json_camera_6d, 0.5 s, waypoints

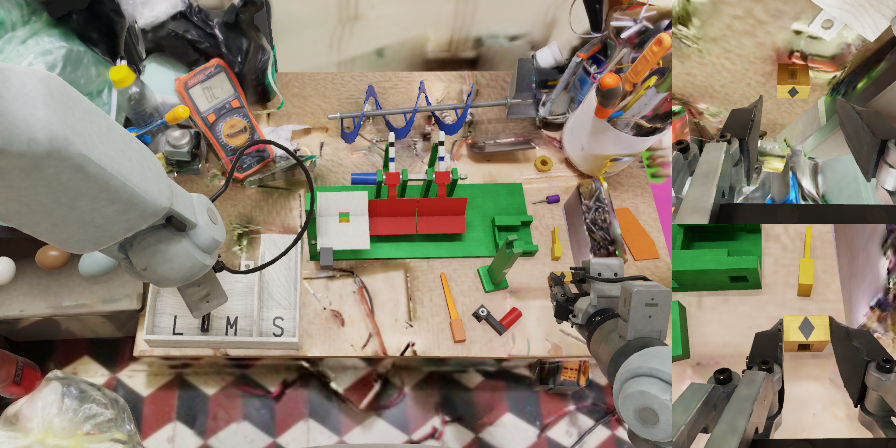R 338 78 870, 1 -32 95, 100 0 -1, 27. L -233 15 863, -24 -1 97, -87 45 -21, 47. Camera 844, -1 -44 -90
{"right": {"position": [0.338, 0.078, 0.870], "rotation": [-0.003, -0.946, -0.324, 1.000, 0.001, -0.014], "gripper": 0.027}, "left": {"position": [-0.233, 0.015, 0.863], "rotation": [0.432, 0.894, 0.115, -0.869, 0.447, -0.212], "gripper": 0.047}}

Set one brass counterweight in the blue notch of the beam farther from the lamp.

{"right": {"position": [0.335, 0.074, 0.861], "rotation": [-0.003, -0.947, -0.321, 1.000, 0.000, -0.010], "gripper": 0.000}, "left": {"position": [-0.234, 0.015, 0.863], "rotation": [0.432, 0.894, 0.115, -0.869, 0.447, -0.212], "gripper": 0.047}}
